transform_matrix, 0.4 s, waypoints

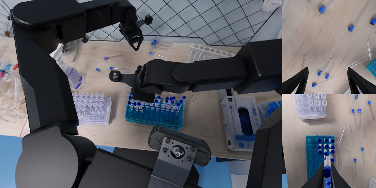R 381 144 228, 11 38 -92, 97 16 18, 11. L 638 265 139, -5 -10 -99, -66 -74 11, 65. Base. Camera 160 35 722, 39 17 -91, 33 -94 -4
right matrix: -0.218 0.970 0.111 0.381 0.910 0.161 0.382 0.144 0.352 0.185 -0.917 0.228; gripper: 0.011
left matrix: 0.746 -0.664 -0.048 0.638 -0.665 -0.740 -0.100 0.265 0.031 0.106 -0.994 0.139; gripper: 0.065
base: 0.000 0.000 0.000

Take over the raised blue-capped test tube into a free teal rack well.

right matrix: -0.160 0.986 -0.041 0.319 0.871 0.160 0.464 0.168 0.464 0.039 -0.885 0.215; gripper: 0.000
left matrix: 0.619 -0.785 0.032 0.637 -0.777 -0.617 -0.125 0.342 0.118 0.053 -0.992 0.123; gripper: 0.066
base: 0.000 0.000 0.001
